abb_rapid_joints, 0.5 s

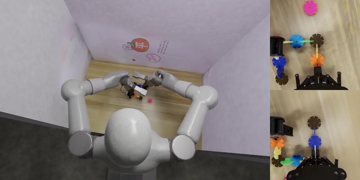R joints 86 27 -122 -79 74 32 18, 466 -67 44, 12 34 -93, 93 -36 -1, 1. L joints -83 17 117 -76 -35 23 -47, 400 13 43, -9 -22 -97, -93 36 0, 1. Camera 18 -10 1261, 32 1 -95, 3 -100 0
T_ROB_R: MoveAbsJ [85.5,27.3,-121.7,-78.6,73.8,32.0,17.7], vmax, fine, tool0;
T_ROB_R: g_MoveTo 1.4;
T_ROB_L: MoveAbsJ [-82.8,16.7,117.3,-75.6,-34.7,23.3,-47.4], vmax, fine, tool0;
T_ROB_L: g_MoveTo 1.3;

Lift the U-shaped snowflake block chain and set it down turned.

T_ROB_R: MoveAbsJ [85.2,26.6,-122.4,-77.5,73.4,31.2,18.2], vmax, fine, tool0;
T_ROB_R: g_MoveTo 0.0;
T_ROB_L: MoveAbsJ [-81.7,16.9,117.1,-75.3,-34.7,23.2,-46.4], vmax, fine, tool0;
T_ROB_L: g_MoveTo 0.0;
